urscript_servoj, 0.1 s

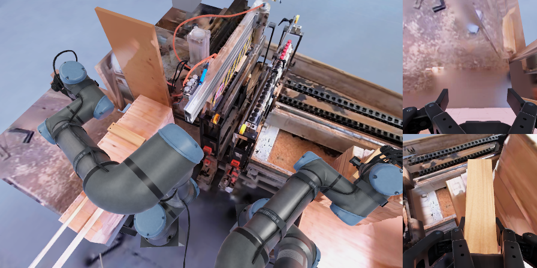R joints -141 -56 -139 -40 89 1, 130 -585 369, 35 -45 -82, -79 -61 0, 43. L joints -45 -86 -112 -48 96 -14, 459 513 383, 22 36 -91, 86 -51 0, 87. Camera -132 11 1172, 49 0 -87, -4 -100 -2
servoj([-2.4588, -0.9748, -2.4296, -0.7008, 1.5589, 0.0095]) # right
rq_move(130) # right
servoj([-0.7887, -1.4987, -1.9549, -0.8421, 1.6765, -0.2463]) # left
rq_move(1) # left

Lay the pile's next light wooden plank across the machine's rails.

servoj([-2.4582, -0.9714, -2.4241, -0.7088, 1.5581, 0.0096]) # right
rq_move(247) # right
rq_move(0) # left
